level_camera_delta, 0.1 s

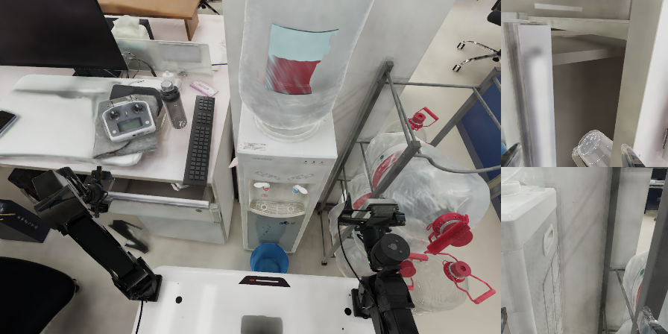R 317 672 349, 6 5 100, 100 0 -6, 88. L -495 840 470, 5 81 59, 9 -59 80, 65. Camera 838, 0 83 56, 100 0 0

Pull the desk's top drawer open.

R500500500 L506507493496500496501
